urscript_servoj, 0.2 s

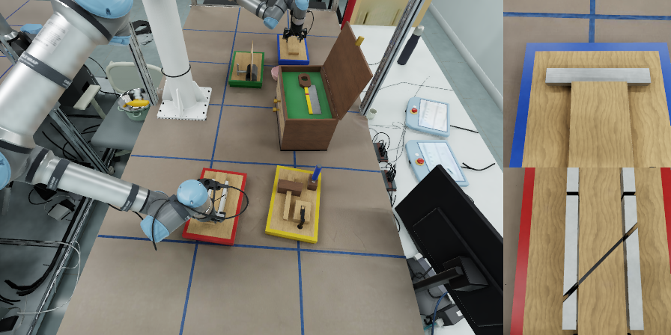R joints 62 -123 97 -29 136 -41, 248 -740 89, 2 18 -98, 100 -9 0, 43. L joints -58 -115 -82 -88 -112 -126, 614 545 85, -1 34 -94, 100 2 0, 84. Camera 415 -1131 1006, -2 57 -82, 100 5 1
servoj([1.0845, -2.1484, 1.6908, -0.5089, 2.3688, -0.7158]) # right
rq_move(132) # right
servoj([-1.0167, -2.0041, -1.4375, -1.5308, -1.9542, -2.1962]) # left
rq_move(11) # left

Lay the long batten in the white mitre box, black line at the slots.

servoj([1.0683, -2.1392, 1.6717, -0.4850, 2.3596, -0.6971]) # right
rq_move(250) # right
rq_move(12) # left
